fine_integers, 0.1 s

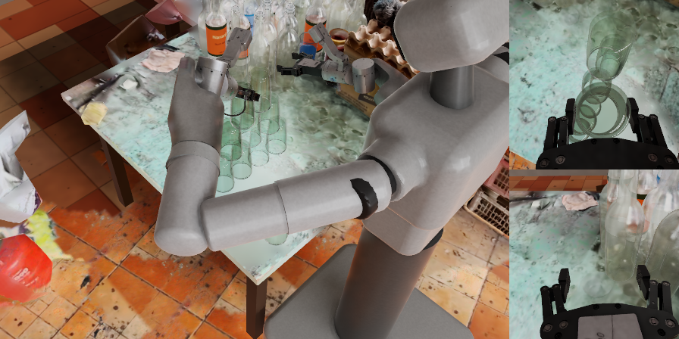R 569 -222 195, 95 14 -28, 14 -99 -2, 70. L 449 80 330, 31 -63 -71, -89 -45 1, 53. Camera -251 725 1176, 46 -45 -76, -69 -72 2
56868,-22194,19501,-24241,-1552,-18239,6980,44906,7957,33016,21939,-13524,9016,5329

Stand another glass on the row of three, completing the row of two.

56868,-22194,19501,-24241,-1552,-18239,6980,45908,7444,33102,21896,-13555,9065,4242
